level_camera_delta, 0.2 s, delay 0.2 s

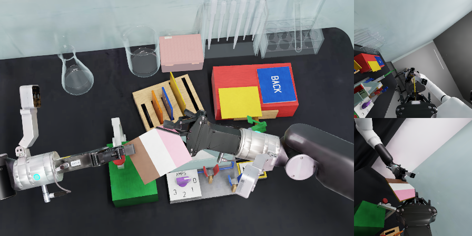R -16 775 339, -97 -21 14, 25 -77 59, 4. L -88 783 299, 97 -12 19, -2 -89 -46, 4. Camera 1084, 0 91 42, 100 0 0

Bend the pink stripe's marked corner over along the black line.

R498505495458495511496 L500501500500500500496
